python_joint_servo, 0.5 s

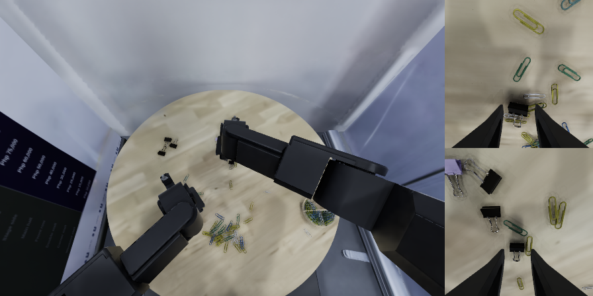R joints -37 1 70 -61 -59 -60 64, 519 0 30, 0 0 -100, -10 -100 0, 31. L joints -2 -14 -44 99 21 79 -77, 336 137 30, 2 1 -100, 58 -82 0, 37. Torso joints 166. Base. Camera 218 25 647, 49 1 -87, 1 -100 -1
right.servo_j([-0.643, 0.021, 1.229, -1.067, -1.032, -1.042, 1.113])
right.gripper.move(0.031)
left.servo_j([-0.028, -0.237, -0.761, 1.720, 0.364, 1.384, -1.338])
left.gripper.move(0.037)
torso.move(0.166)
base.move(0.000, 0.000, 0.000)

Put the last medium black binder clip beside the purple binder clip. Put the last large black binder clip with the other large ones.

right.servo_j([-0.627, 0.006, 1.225, -1.032, -1.032, -1.015, 1.078])
left.servo_j([-0.051, -0.210, -0.711, 1.687, 0.384, 1.323, -1.287])
left.gripper.move(0.038)
